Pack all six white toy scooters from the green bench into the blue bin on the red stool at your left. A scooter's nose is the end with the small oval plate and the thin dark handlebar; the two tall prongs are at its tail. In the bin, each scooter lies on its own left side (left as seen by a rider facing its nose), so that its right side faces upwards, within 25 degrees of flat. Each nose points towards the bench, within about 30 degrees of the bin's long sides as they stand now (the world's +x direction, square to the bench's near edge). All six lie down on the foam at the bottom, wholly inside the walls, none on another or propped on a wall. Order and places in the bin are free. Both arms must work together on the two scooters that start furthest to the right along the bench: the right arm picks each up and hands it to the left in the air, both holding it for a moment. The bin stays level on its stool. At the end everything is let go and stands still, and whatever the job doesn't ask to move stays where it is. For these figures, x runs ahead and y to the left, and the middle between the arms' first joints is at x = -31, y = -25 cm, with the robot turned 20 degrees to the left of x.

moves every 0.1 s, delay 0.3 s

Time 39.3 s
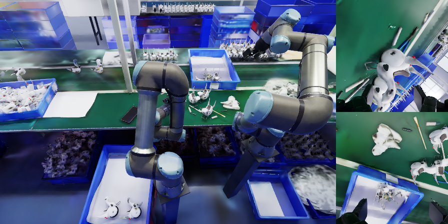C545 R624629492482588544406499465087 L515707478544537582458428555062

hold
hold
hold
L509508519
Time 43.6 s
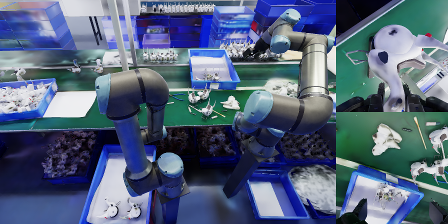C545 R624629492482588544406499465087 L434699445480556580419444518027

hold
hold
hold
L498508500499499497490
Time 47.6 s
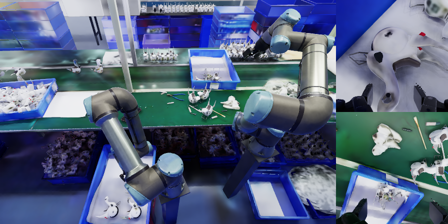C545 R624629492482588544406499465087 L439805381524594476422505438062

L496486503
L498492501
L499497500
hold
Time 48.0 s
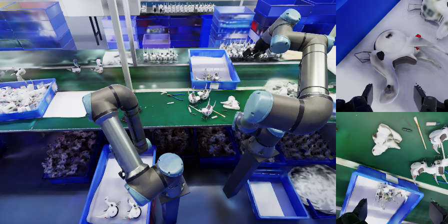C545 R624629492482588544406499465087 L437800383524594476422505438062

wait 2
L499495505501502501500
L495482523507507504500
L493461547515515508500
L494440568523522512500
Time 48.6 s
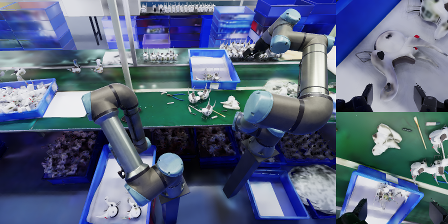C545 R624629492482588544406499465087 L437798383524594476421505438062

L501422580528527515500
L511408585532531516500
L523398581534533517500
L533395571534533517500
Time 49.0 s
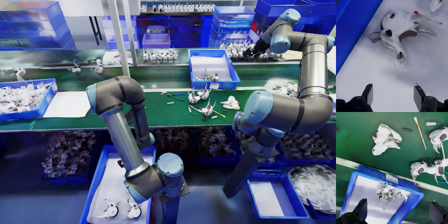C545 R624629492482588544406499465087 L435783401510599493410506456062

L538399556531530516500
L538411540527525514500
L533430526522519510500
L523456514514512506500
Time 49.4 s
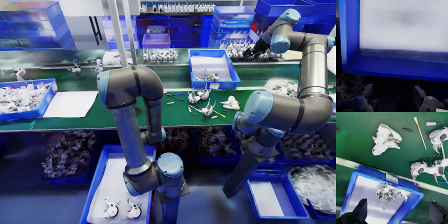C545 R624629492482588544406499465087 L443746429495594534400496497062

L511481506506506503500
L503495501
hold
hold
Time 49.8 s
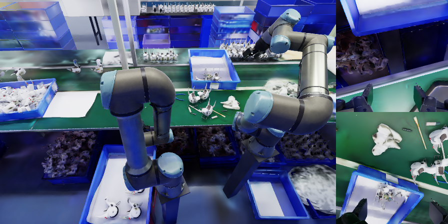C545 R624629492482588544406499465087 L454723438495582557403482516062

hold
L507498510502504501500
L526491537506514505500
L556483571512529510500
L590476596518541515500
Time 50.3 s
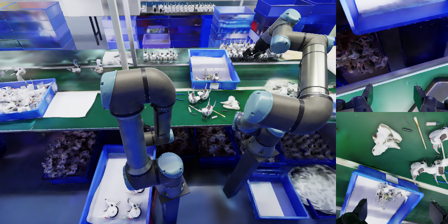C545 R624629492482588544406499465087 L454722438495581558403481518062

L623473601524549517500
L588482563517533511500
L601483551518533511500
L618481543522535511500
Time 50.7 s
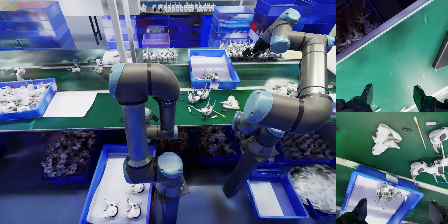C545 R624629492482588544406499465087 L478716464509570571420463547062

L605484536519530509500
L592489518517525507500
L584490509516522506500
L586490507516522506500
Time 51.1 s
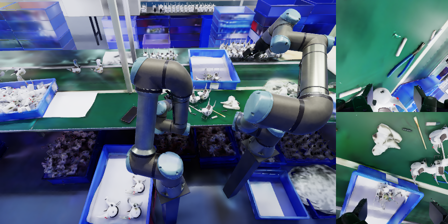C545 R624629492482588544406499465087 L519708484535553577453438563062

L538496501507510502500
L510499500502502501500
hold
hold
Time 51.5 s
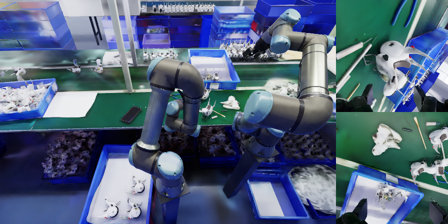C545 R624629492482588544406499465087 L547705487551542575475424560062

hold
hold
L507505510
L521516532
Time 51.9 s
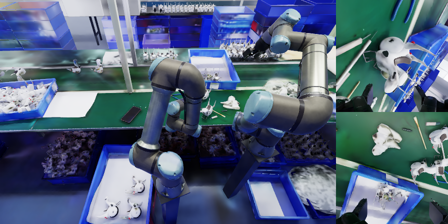C545 R624629492482588544406499465087 L548705487552541575475423559062

L533527550
L530526545499499500500
L516515523
L505505506
hold
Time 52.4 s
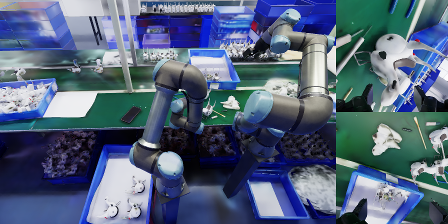C545 R624629492482588544406499465087 L556710499552541575475423559062

hold
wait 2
L500500500500500500460
L500500500500500500460
L500500500500500500460
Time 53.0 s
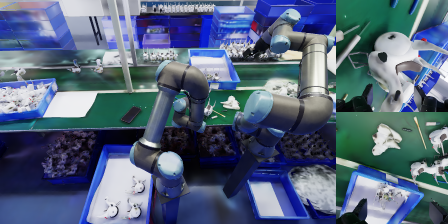C545 R624629492482588544406499465087 L559713503551542575475424559062

L500500500500500500460
L500500500500500500472
L500500500500500500472
L500494500500500500472
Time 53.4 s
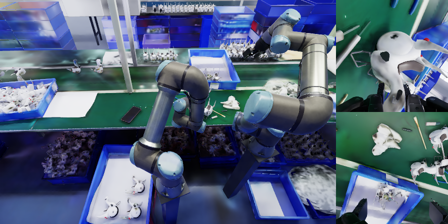C545 R624629492482588544406499465087 L559713503551542575475424559028

L500488500
L500482500
L500481500
L500481500
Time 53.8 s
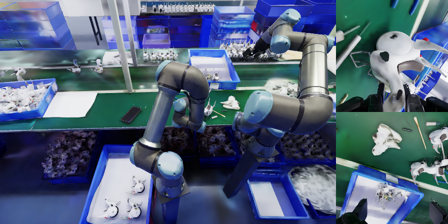C545 R624629492482588544406499465087 L559712503551542575475424560028

L500483500
L500489501
L500495501
L500498501
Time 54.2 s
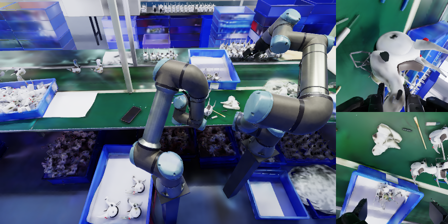C545 R624629492482588544406499465087 L559706503551542575475424560028

L500498500
L500498500
L500498500
hold
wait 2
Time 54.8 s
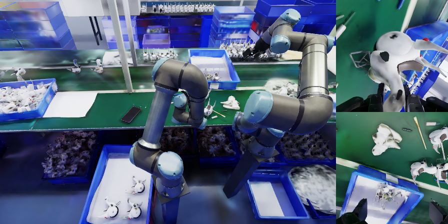C545 R624629492482588544406499465087 L559704503551542575475424560028

hold
L489498501499498500490
L460494501495491499490
L418490499490482497490
L378487490486473495490
L350486473483467493490
L398491476489477495490
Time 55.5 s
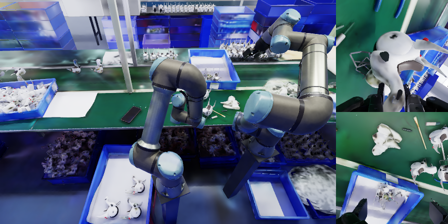C545 R624629492482588544406499465087 L550703503546544577470426560028

L394493460488474494490
L379499436486468493490
L394497443488472494490
L407502431489472493490
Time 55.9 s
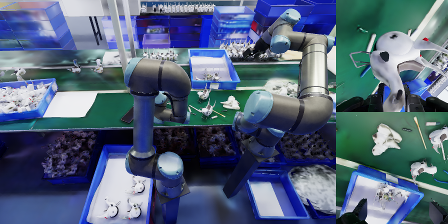C545 R624629492482588544406499465087 L506699495523556580445439558028

L409507414489469491490
L420506423491472492490
L441508426492476493490
L450512423492476493490
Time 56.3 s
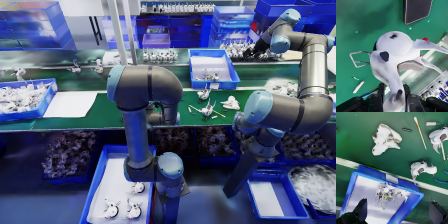C545 R624629492482588544406499465087 L468699472499567574422453541028

L445512409492473493490
L470510443495483496490
L488505474498492498490
L498502494
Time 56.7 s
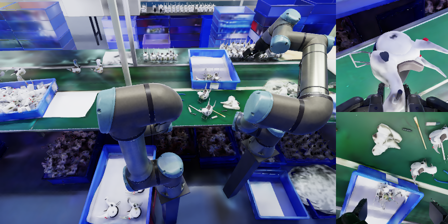C545 R624629492482588544406499465087 L442702442482576563408465515028

hold
hold
hold
L497503500499500499490
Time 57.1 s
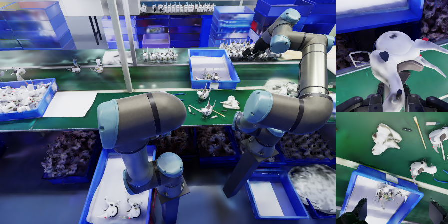C545 R624629492482588544406499465087 L437703431477578558405468506028

L491512501496497498490
L481525501491493495490
L472539500486489493490
L463551496483486490490
L459563490480484489490
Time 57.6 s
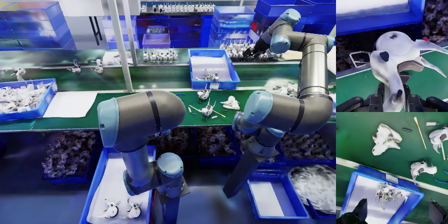C545 R624629492482588544406499465087 L435706431478580555405470505028

L455573482478481487490
L455582473476479485490
L456589463475477484490
L462592454474478483490
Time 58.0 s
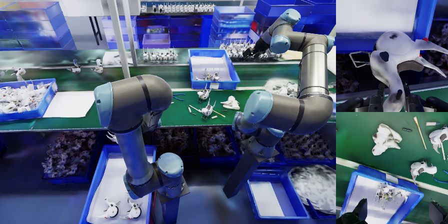C545 R624629492482588544406499465087 L422725430480593532402482493028

L468593446475478483490
L476590440476479483490
L485586437477479484490
L494577439479482485490
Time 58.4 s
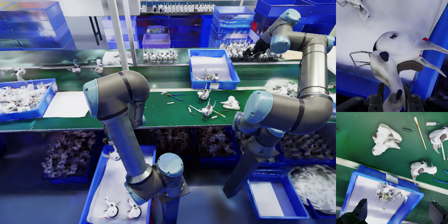C545 R624629492482588544406499465087 L406757416496600497405495469028

L500567443482484487490
L504554451486487489490
L506541462489490491490
L505525477493494494490
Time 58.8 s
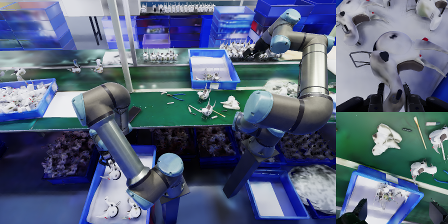C545 R624629492482588544406499465087 L401788394520594471416501446028

L503511489497497497490
L501503497
hold
hold
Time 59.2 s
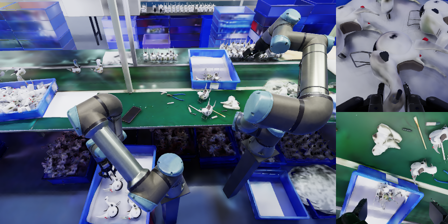C545 R624629492482588544406499465087 L402801382533587462422502437028

hold
L500506500500501500490
L500516500499503498490
L500519500499504498490
L500513500
L501504500
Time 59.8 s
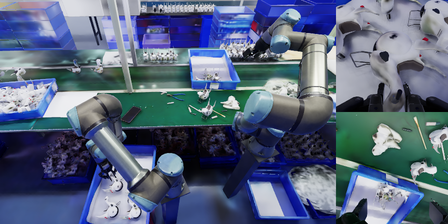C545 R624629492482588544406499465087 L402803381533586462423502437028

L500500500
hold
hold
L500500500500500500534
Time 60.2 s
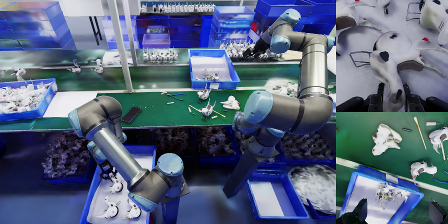C545 R624629492482588544406499465087 L402807381533586460421503439028

L500499500500500500534
L500499500500500500534
L500499500500500500524
L497495502500500500511
L495489505
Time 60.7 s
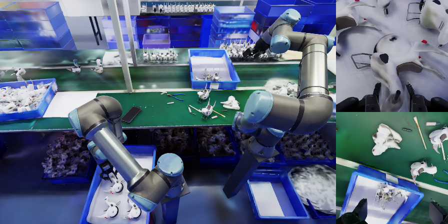C545 R624629492482588544406499465087 L403807381533586460421503439044

L494486507
L494485507
L494486507
L493485508
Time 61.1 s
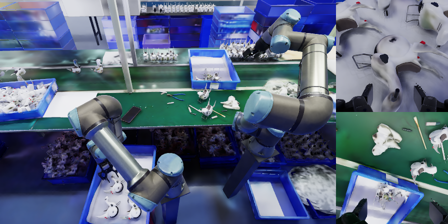C545 R624629492482588544406499465087 L402805382534585460421503439062

L494488507
L497493505
L499498502
hold
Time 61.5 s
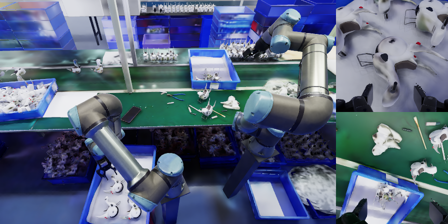C545 R624629492482588544406499465087 L400799384533585460421503439062

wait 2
R499501500
R497505500498502501500
R493512500495505502500
R489518500493508504500
R486523499491510504500
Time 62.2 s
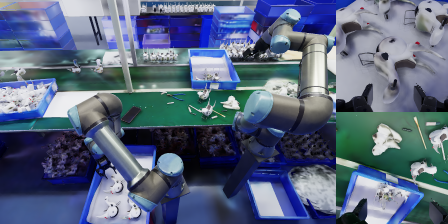C545 R624629492482588544406498465087 L399798385533585460421503439062

R483527498490512504500
R481531497489513503500
R478533496489514503500
R477534495489515502500
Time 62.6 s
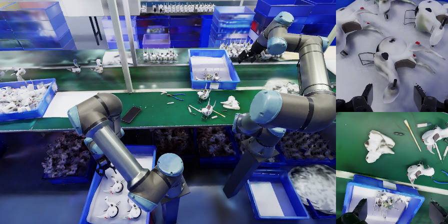C545 R620636492482591538403491475087 L399798385533585460421503439062

R476535493489516501500
R476535492489516499500
R477533491490516498500
R478531490492515497500
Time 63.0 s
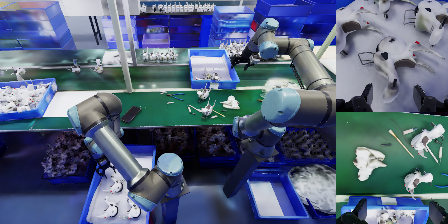C545 R612648490485595528401486495087 L399798385533585460421503439062

R480528490494513497500
R482525490495511497500
R485520492496510498500
R489515493497508498500
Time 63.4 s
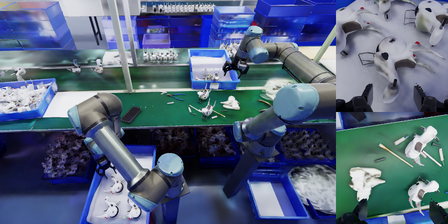C545 R604660487492598518402489516087 L399798385533585460421503439062

R494509496499505499500
R498505498
hold
hold
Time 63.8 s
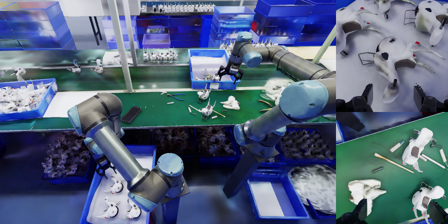C545 R599666484497599514404493528087 L399798385533585460421503439062

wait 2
R497503500499501500500
R490513500498504500500
R481526499496509501500
R472539497494514501500
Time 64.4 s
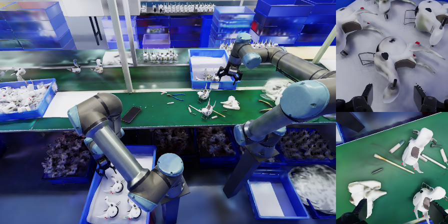C545 R598667484497599514405493529087 L399798385533585460421503439062

R467547493493517501500
R464552489493518500500
R467551486494518500500
R470547484494517499500
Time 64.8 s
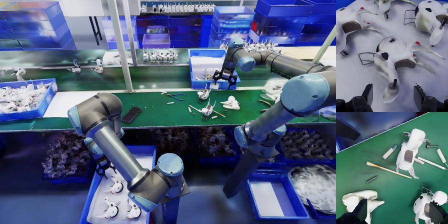C545 R591677483498600509409494542087 L399798385533585460421503439062

R477538485495514499500
R485525489497509499500
R494511495499503499500
R498503498
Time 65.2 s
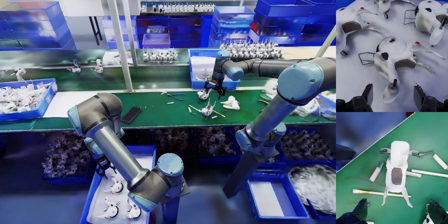C545 R579695478499600502421498561087 L399798385533585460421503439062

hold
hold
hold
R500508501
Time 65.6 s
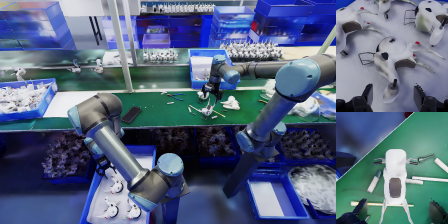C545 R577700476500600500424500565087 L399798385533585460421503439062

R499527502
R499549502
R500562499
R502559496
R502542495
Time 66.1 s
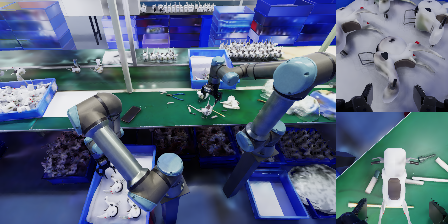C545 R576705477500600500424500565087 L399798385533585460421503439062

R502520497
R501505499
hold
hold
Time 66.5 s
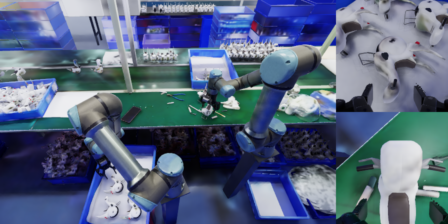C545 R577724476500600500424500565087 L399798385533585460421503439062

hold
R500499500500500500460
R500499500500500500460
R500499500500500500460
R500499501500500500460
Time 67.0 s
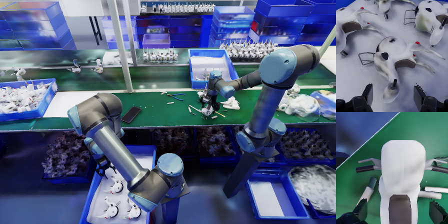C545 R577725476500600500424500565087 L399798385533585460421503439062

R500500501500500500460
R500500500500500500460
R500494500500500500460
R500488500500500500460
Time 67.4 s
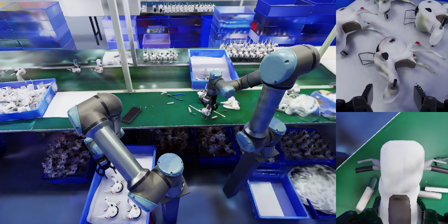C545 R577724476500600500424500565050 L399798385533585460421503439062

R500483500
R500483500
R500483500
R499485501
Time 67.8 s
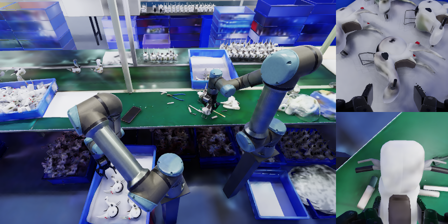C545 R577722476500600500424500565050 L399798385533585460421503439062

R499491501
R500496500
hold
hold
